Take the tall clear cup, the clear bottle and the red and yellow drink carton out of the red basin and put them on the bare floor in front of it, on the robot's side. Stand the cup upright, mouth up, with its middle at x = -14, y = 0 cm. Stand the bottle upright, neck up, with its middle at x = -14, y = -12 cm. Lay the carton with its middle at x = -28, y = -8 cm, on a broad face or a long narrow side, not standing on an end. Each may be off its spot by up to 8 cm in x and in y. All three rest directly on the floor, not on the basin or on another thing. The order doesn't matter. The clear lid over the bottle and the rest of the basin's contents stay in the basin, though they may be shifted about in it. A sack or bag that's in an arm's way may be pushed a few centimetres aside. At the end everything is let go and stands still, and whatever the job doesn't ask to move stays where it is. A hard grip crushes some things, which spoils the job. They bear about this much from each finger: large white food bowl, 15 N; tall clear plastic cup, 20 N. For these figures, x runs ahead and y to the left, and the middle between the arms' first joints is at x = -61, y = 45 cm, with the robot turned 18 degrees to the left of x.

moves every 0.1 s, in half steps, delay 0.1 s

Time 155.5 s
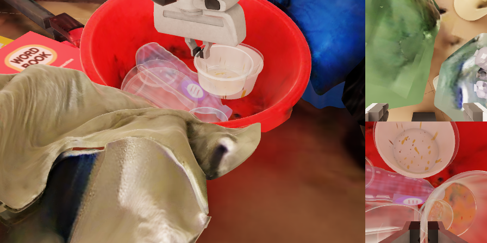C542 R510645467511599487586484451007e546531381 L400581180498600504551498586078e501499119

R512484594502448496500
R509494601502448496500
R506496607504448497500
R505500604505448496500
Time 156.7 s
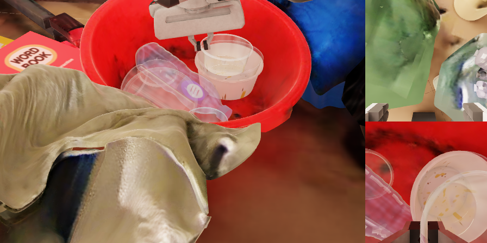C542 R512660488515598491599486505007e548555395 L400581180498600504551498586078e501499119

R506504523509490496500
R504498522508492497500
R503496524510494498500
R503494524510494498500
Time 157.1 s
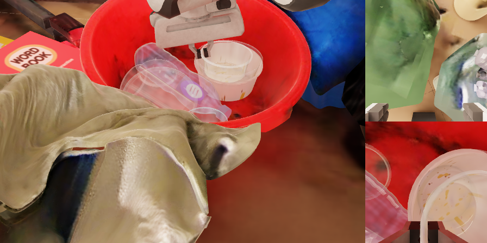C542 R512664488515598491599485508007e548558396 L400581180498600504551498586078e501499119

R503486524508494497500
R502486523508496497500
R503488524509496496500
R503488524509496496500
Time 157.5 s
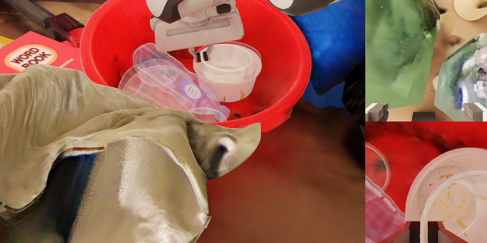C542 R512666488515598491599486508007e548559396 L400581180498600504551498586078e501499119

R504486522508496497523
R502482521508498497523
R502480521508498497514
R503474524510498498500
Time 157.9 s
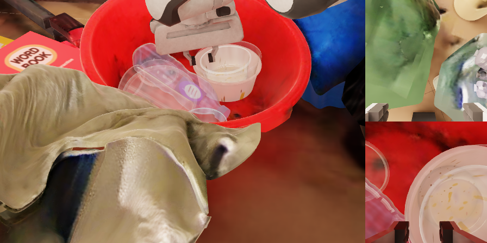C542 R512668488515598491599486509031e548560396 L400581180498600504551498586078e501499119

R505472525510498498500
R505476521508498497500
R505480512
R503486504
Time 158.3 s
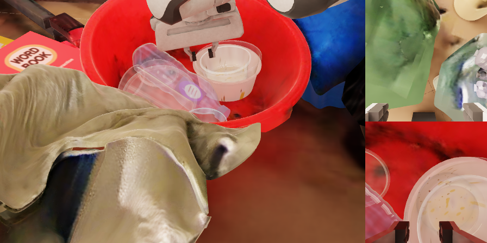C542 R513666491516599495598485510031e548560397 L400581180498600504551498586078e501499119

R499490497
R498492495
R501494494
R504496493
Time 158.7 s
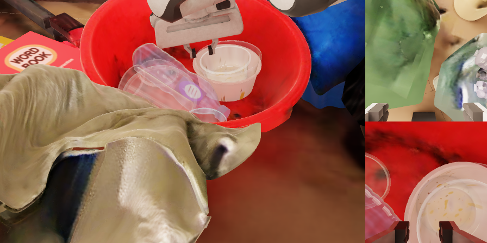C542 R512665492516599496598484510031e549560397 L400581180498600504551498586078e501499119

R504500493
R504500493
R504500493
R503500495
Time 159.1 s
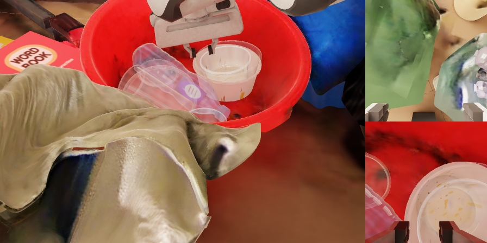C542 R512665492516599496598484509031e549560397 L400581180498600504551498586078e501499119

R502498496
hold
hold
hold
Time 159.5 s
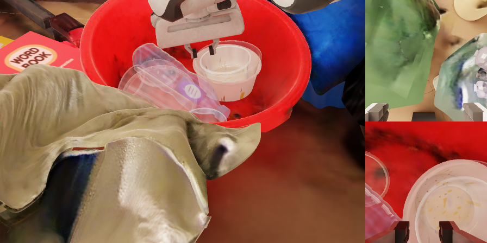C542 R513664491516599495598484509031e549558396 L400581180498600504551498586078e501499119

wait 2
R499466488499498502500
R499430479501496503500
R510430451500490509500
R520442427500486513500
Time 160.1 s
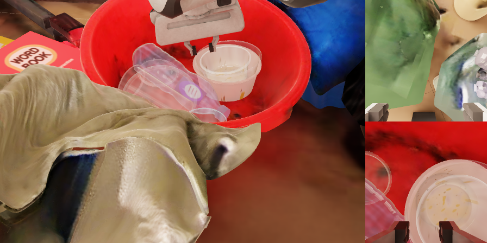C542 R512659490515599496598485510031e549552395 L400581180498600504551498586078e501499119

R532464404500482518500
R531484419498486512500
R532494415497486514500
R532500415498484517500
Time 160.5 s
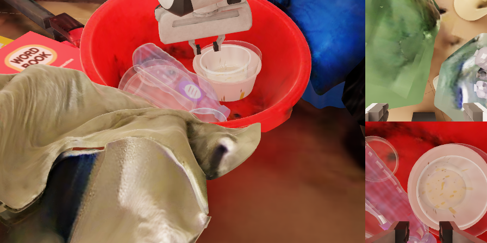C542 R515655478510599497598491517031e552538390 L400581180498600504551498586078e501499119

R533502414499484520500
R534514412500484522500
R535524415500486522500
R532528424498488521500
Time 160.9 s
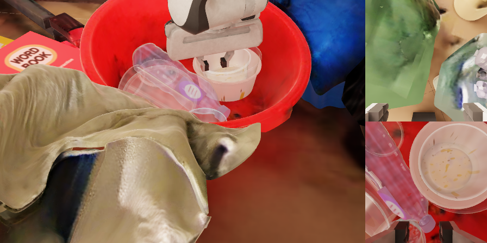C542 R519658465503600498597498526031e555530387 L400581180498600504551498586078e501499119

R524520449499492515500
R520520465500494513495
R515518476500496513495
R511520479500496513500
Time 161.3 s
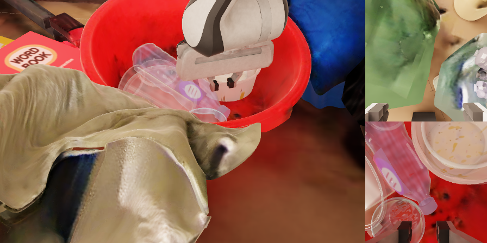C542 R522663456498600498595503530023e558527387 L400581180498600504551498586078e501499119

R511520483501496512500
R512516490501498512500
R509514496502498510500
R509512500500498509500
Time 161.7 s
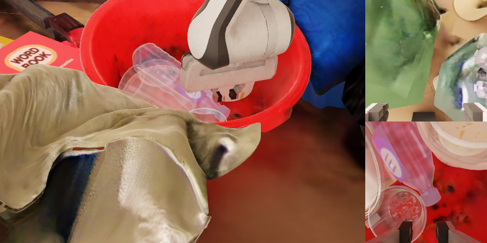C542 R523666451495600498594506533024e560527388 L400581180498600504551498586078e501499119

R507512504500500509500
R507512504500500509500
R507512504500500509500
R505512507501500507500
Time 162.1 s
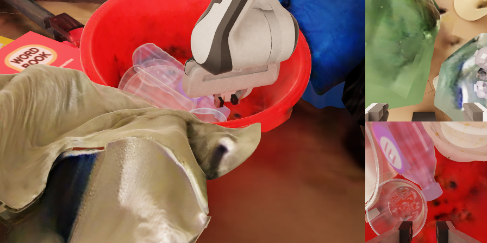C542 R524667449493600497594508535024e561527388 L400581180498600504551498586078e501499119

R505508512502502505500
R502506517502502505500
R502504519502502505500
R502504519502502505500
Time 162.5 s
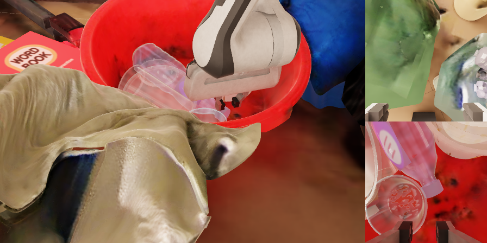C542 R524667448493600497593508535024e561527388 L400581180498600504551498586078e501499119

R502504519502502505500
R502506517
R500506513
R497506510
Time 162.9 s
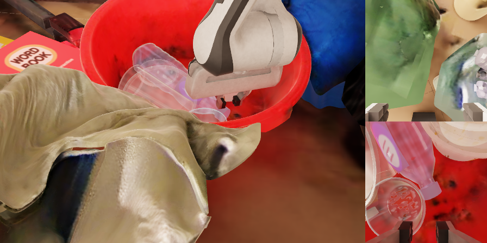C542 R525667449491600498593509534024e562527389 L400581180498600504551498586078e501499119

R495508509
R494508508
R495508506
R495508504
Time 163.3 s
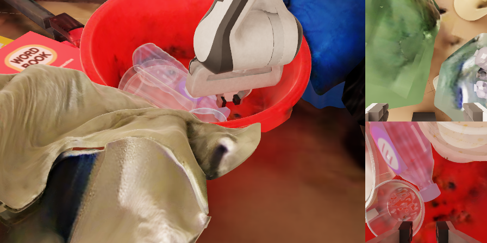C542 R524667450490599498593510534024e562527389 L400581180498600504551498586078e501499119

R499506502
hold
hold
hold
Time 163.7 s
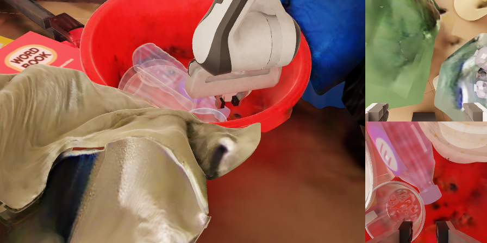C542 R524668450490599498593510534024e561528390 L400581180498600504551498586078e501499119

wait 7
R498516499496500500500
R495530497491500500500
R492542498488500501500
R491542500488500501500
R492540503490500502500
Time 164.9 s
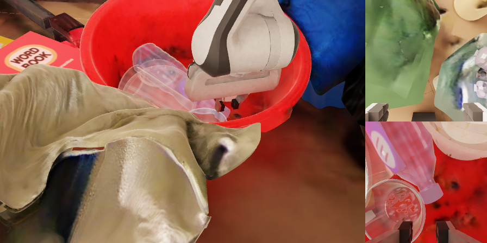C542 R524672450490599495593511534024e561530391 L400581180498600504551498586078e501499119

R492536503493500501500
R492532503495500502500
R492528503
R493526501
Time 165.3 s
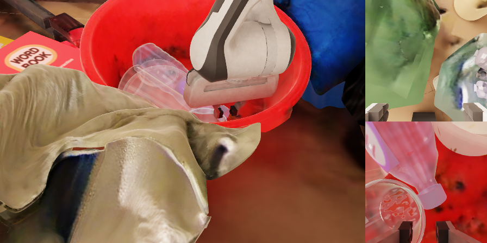C542 R523676450490599493593512534024e561534393 L400581180498600504551498586078e501499119

R493524501
R493524501
R493518501497500501495
R495514502497502501495
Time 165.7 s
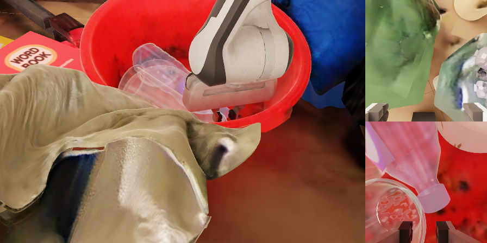C542 R523678449490599492593512534022e560536394 L400581180498600504551498586078e501499119

R495510502497502501494
R495508502497500501494
R495508502497500501494
R495508502497500501495
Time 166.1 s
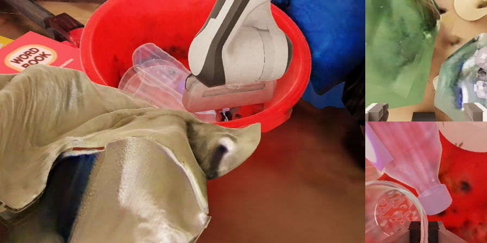C542 R523678450490599492593512534008e560536394 L400581180498600504551498586078e501499119

R497508501497500501495
R500506500497500501495
R500508500497500501495
R500508500500500500495
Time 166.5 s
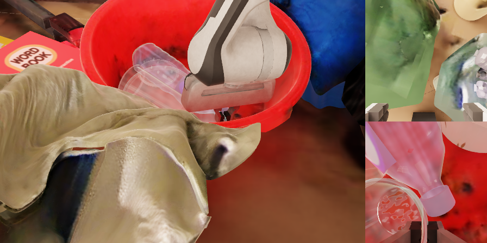C542 R522679450489599491593513533006e561537394 L400581180498600504551498586078e501499119

R501506498500500500507
R501506498
R501506498
R501506498
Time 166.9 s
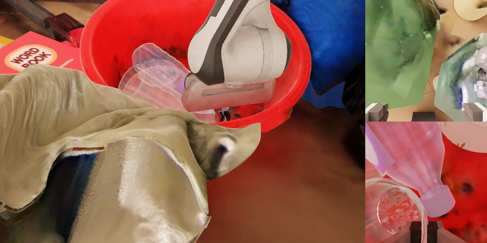C542 R522679450489599491593513533006e561536394 L400581180498600504551498586078e501499119

R501506498
R501506498
R501506498
R501506498
R501506498
R501506498
R501506498
R501506498
R501506498
R507486490
R514466482
R518426482
R521388481
R519354489501510498500
R516332495501522498500
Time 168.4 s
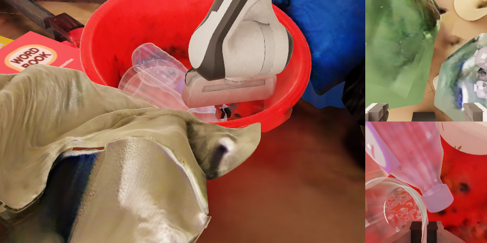C542 R523673451489599491593514533005e562532392 L400581180498600504551498586078e501499119

R516360490502520496500
R516372495500530496500
R516384499501540494500
R518400514501550494500
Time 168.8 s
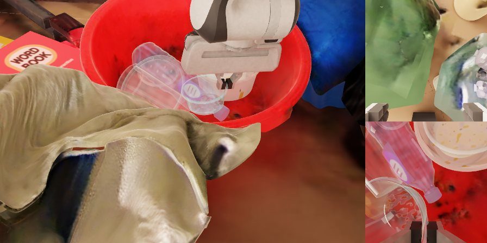C542 R523656454487599493597514521005e565522386 L400581180498600504551498586078e501499119

R518410523502554492500
R521432533501556494500
R522452545501558494500
R522468554503558495500
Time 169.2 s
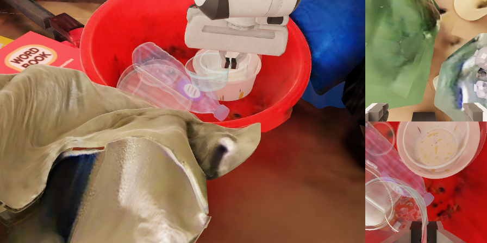C542 R525648461488599497599511494005e564519384 L400581180498600504551498586078e501499119

R523478559503556495500
R521488565502556496500
R519494568502556496500
R518498570500558496500
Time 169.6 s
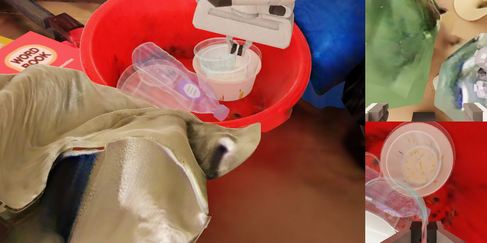C542 R530647470489599500594510468005e563522385 L400581180498600504551498586078e501499119

R517496572501558494500
R514508565503554495500
R509518556503552495500
R503534538502542496500
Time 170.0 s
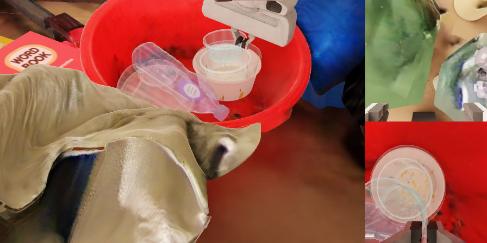C542 R533650480492600503582509444005e561528389 L400581180498600504551498586078e501499119

R500540522502532496500
R497536514502526496500
R496526512504520497500
R496510512506516496500
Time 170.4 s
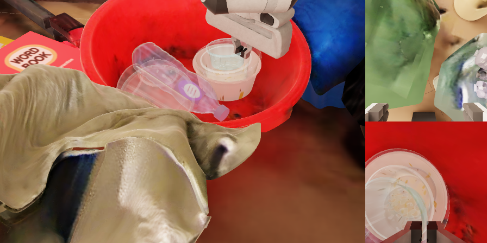C542 R533659481493600502575507434005e559534392 L400581180498600504551498586078e501499119

R496502512506514496500
R497496510505512498500
R497496510505510498500
R499494511505508498500
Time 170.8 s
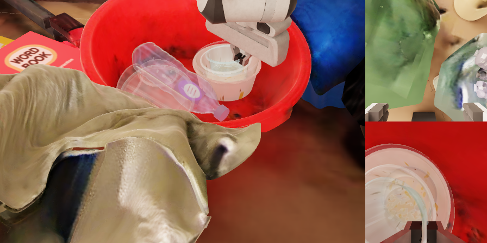C542 R533663481493600502573506432005e557537393 L400581180498600504551498586078e501499119

R499496511505508498500
R499496511507508499500
R497496510507508499500
R498490508505508498520
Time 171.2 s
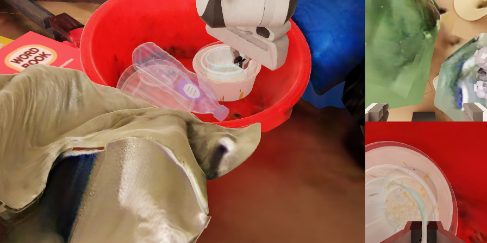C542 R533665482493600503572507431005e557539394 L400581180498600504551498586078e501499119

R496484507505506498520
R495480509505506498511
R496480507505506498500
R496480507505506498500
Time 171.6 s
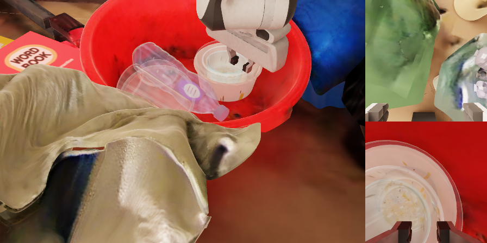C542 R533666482494600503572507431024e557539394 L400581180498600504551498586078e501499119

R496480507505506498500
R497480505505506498500
R499484502
R501486498
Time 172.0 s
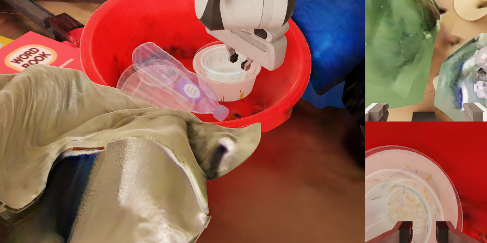C542 R533665483494600506571508430024e556539394 L400581180498600504551498586078e501499119

R502488496
R505490496
R505492494
R504494493
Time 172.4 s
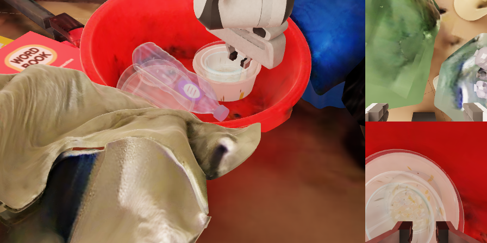C542 R532664484495600507570509429024e555539393 L400581180498600504551498586078e501499119

R503498490
R503500490
R502500492
R501500494
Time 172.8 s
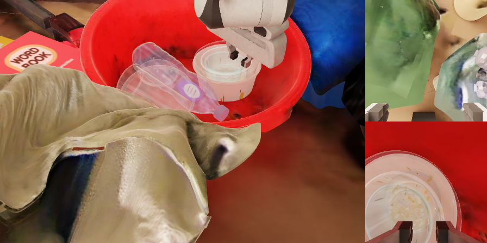C542 R533663483495600506570508429024e556538393 L400581180498600504551498586078e501499119

hold
hold
hold
hold
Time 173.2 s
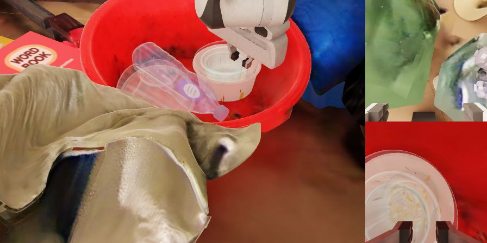C542 R533663482495600506570508429024e556538393 L400581180498600504551498586078e501499119

hold
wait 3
R501466498500494500500
R501430494500490500500
R499430479499476497505
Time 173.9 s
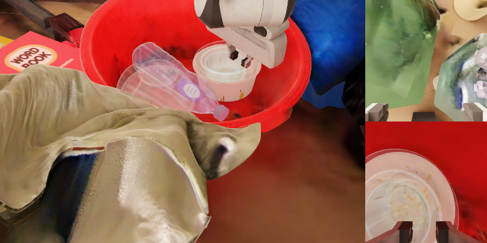C542 R532661483494600506571509430024e556536392 L400581180498600504551498586078e501499119

R499442463498462495505
R498464452499452493507
R496484446498446490505
R495494448500444491507
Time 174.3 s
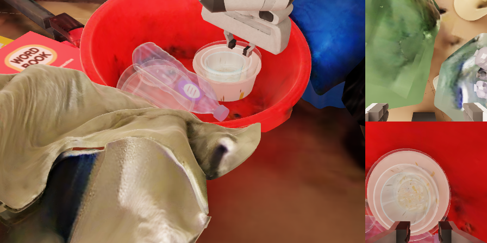C542 R531653478493600505583508445031e558529388 L400581180498600504551498586078e501499119

R495494453500444491505
R498492456503444490507
R499488459505444491505
R499486459504444493507
